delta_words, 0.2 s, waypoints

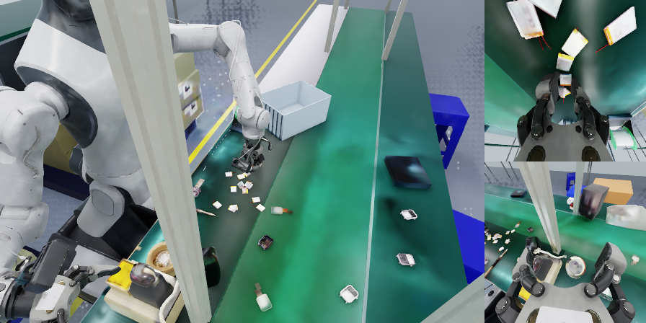R -228 513 190, 96 27 2, 1 2 -100, 121. L 40 790 835, 0 100 0, -83 0 56, 20. Camera 803, 0 67 74, 100 0 0

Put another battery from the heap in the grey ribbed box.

L up 1 away 1 tipaway 0 close 20
